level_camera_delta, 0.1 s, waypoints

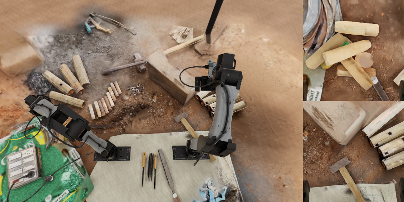R 272 661 431, 1 89 45, 100 0 -2, 98. L -558 880 343, -20 97 12, 51 0 86, 98. Camera 1064, 0 89 46, 100 0 0

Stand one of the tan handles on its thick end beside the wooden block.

L504502504499497503460
